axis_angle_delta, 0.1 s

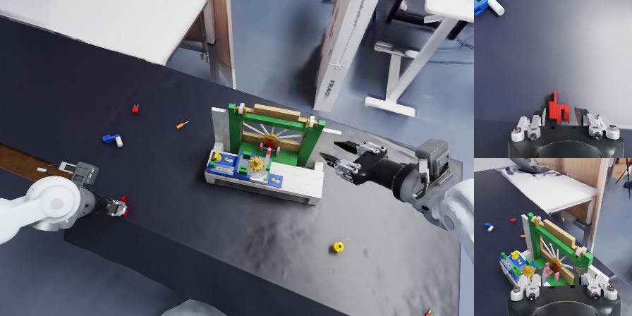R 555 -148 316, 48 66 -58, 82 -58 1, 45. L 338 369 42, 26 0 -96, 2 -100 0, 47. Camera 198 -45 898, 42 14 -90, 31 -95 0

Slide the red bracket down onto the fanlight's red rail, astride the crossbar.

right position: 0.0 0.0 0.0; gripper: 4.5
left position: 0.2 0.1 -0.8; rotation: 0.88 -0.23 0.42 0.1; gripper: 4.7
